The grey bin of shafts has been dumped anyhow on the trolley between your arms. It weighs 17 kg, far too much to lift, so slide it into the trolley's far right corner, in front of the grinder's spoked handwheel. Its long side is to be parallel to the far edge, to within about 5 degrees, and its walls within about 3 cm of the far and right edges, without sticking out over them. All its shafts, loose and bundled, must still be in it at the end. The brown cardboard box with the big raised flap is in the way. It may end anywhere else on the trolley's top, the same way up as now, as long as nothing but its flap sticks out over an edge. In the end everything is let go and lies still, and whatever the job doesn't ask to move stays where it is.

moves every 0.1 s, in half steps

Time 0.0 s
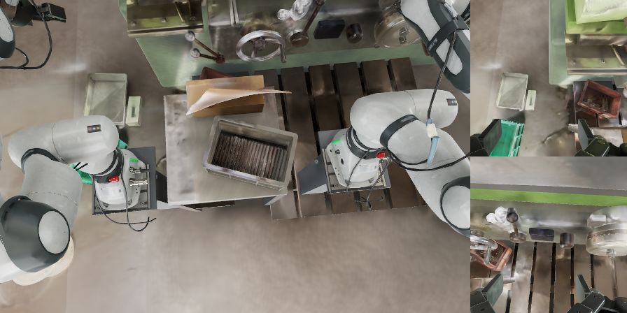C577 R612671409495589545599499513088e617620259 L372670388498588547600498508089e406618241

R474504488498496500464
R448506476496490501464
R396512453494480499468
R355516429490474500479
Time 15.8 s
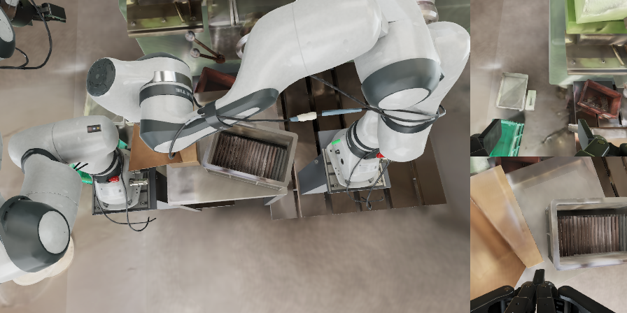C577 R464699316520598506593483467001e566603322 L372670388498588547600498508089e406618241

R709556399498540488500
R705560401498540488500 L500500500500500500460
R699564402498540490500 L500500500500500500460
R696570405496540490500 L500500500500500500460
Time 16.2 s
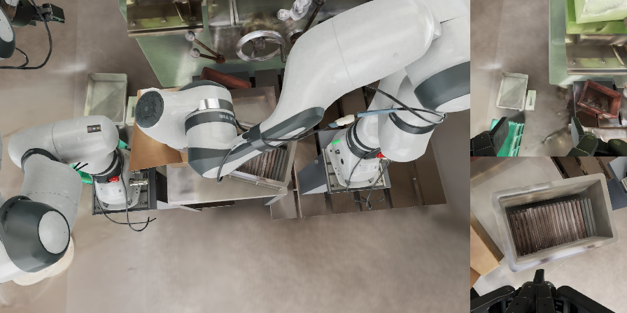C577 R489706301527596502584478451000e581596318 L372670388498588547600498508071e406618241

R692574406496540490500 L500500500500500500460
R687584410499538492500 L500500500500500500460
R679590416499538492500 L500500500500500500460
R670604421499534492500 L500500500500500500460
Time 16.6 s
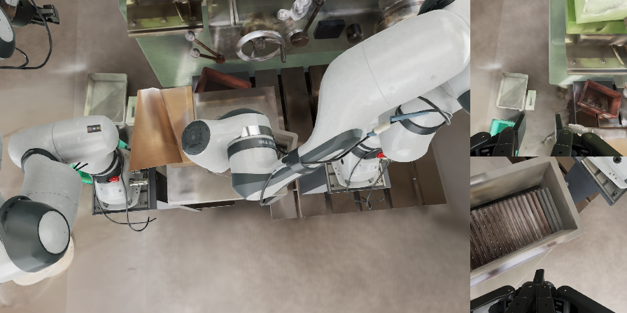C577 R513718287531595497574474438000e592593315 L372670388498588547600498508034e406618241

R663614426499532492500 L500500500500500500461
R637616442499526494500 L500500500500500500471
R614614454499522496500 L500500500500500500480
R585596471497518496500 L500500500500500500490
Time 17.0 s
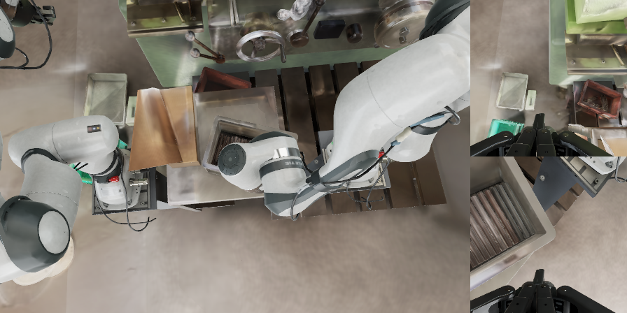C577 R530733278532594495567473431000e595592313 L372670388498588547600498508000e406618241

R561584478497514496500
R540558486497510496500
R528538488497508496500
R522522488497508496500
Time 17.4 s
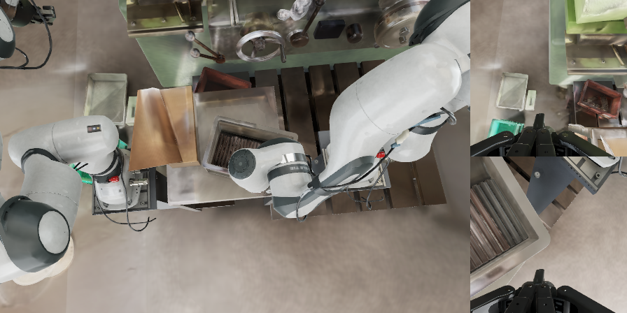C577 R534740277532595494566473429000e592593312 L372670388498588547600498508000e406618241

R521514491497508496500
R523510490497506496500
R523510490497506496500
R519510493497504496500
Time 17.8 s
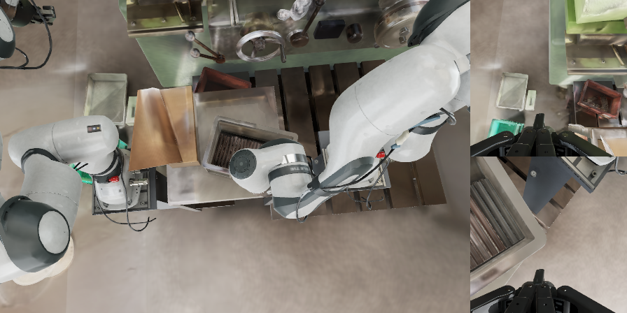C577 R535741276533594493564472429000e592593312 L372670388498588547600498508000e406618241

R514508498
R506504501
hold
hold
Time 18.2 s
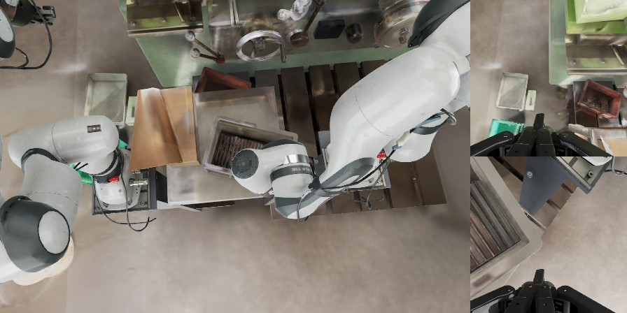C577 R537742276534594492563471428000e592593312 L372670388498588547600498508000e406618241

hold
hold
hold
hold
hold
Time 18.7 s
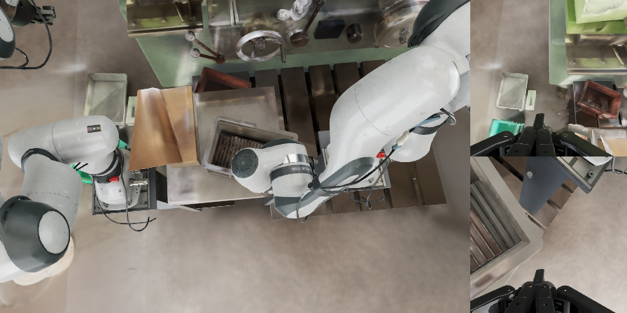C577 R536742276534594492563471428000e592593312 L372670388498588547600498508000e406618241

hold
L507504503500502500500e494496503
L526512514496508501500e479484511
L559528529492518501500e458466527
L604546547486532504500e432446547
L651564562483544507500e410426575
L694582563479554507500e399410605
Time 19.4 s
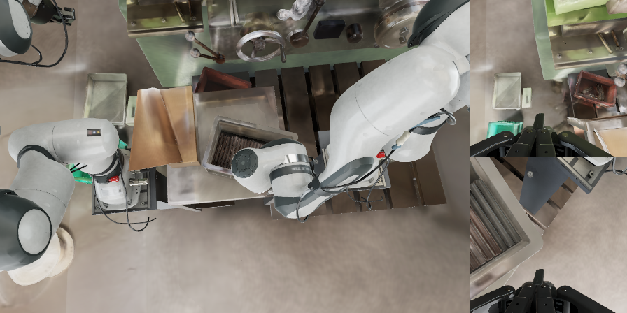C577 R536742276533594492563471428000e592593312 L386677392502591541600501493000e398612246

L731600553477562510500e402400637
L762614532474568512500e418398664
L693584521481550509500e448422636
L708592494479554511500e473428650
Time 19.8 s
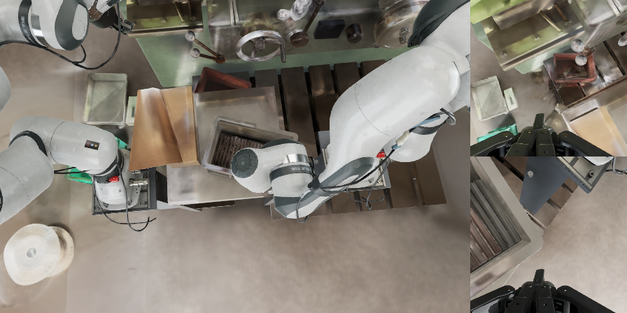C577 R536742276533594492563471428000e592593312 L419693395509595529592503462000e386601263

L723606463480560513500e496436660
L759628420478572516500e519442675
L702600432484556513500e524458640
L699612402484556515500e550466640
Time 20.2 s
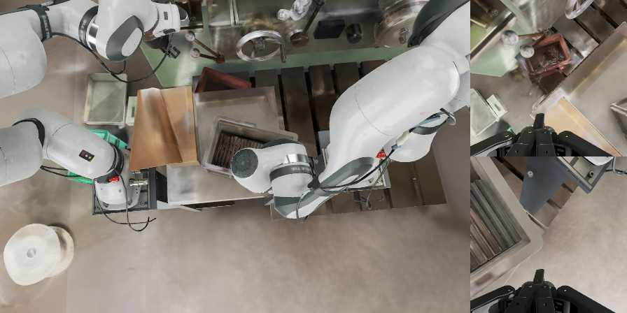C577 R536742276533594492563471428000e592593312 L452709384510598517575504434000e386593283

L689618374484560515500e573476632
L693632333484568517500e594486625
L642600369488550512500e579492593
L624600359490546512500e591500579
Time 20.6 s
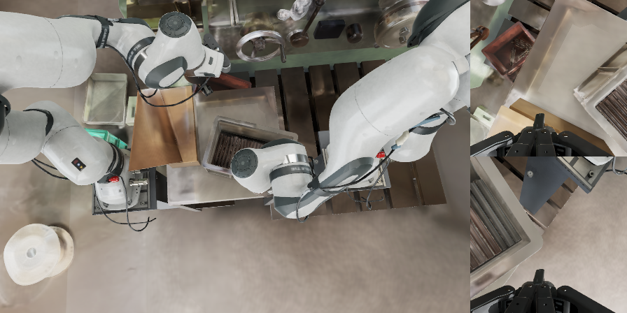C577 R536742276534594492563471428000e592593312 L474724363507600507554502416000e395591297

L600592361490544512500e591508565
L588590351492544511500e591512551
L574580361493540509500e585514539
L551558399495528507500e565512526
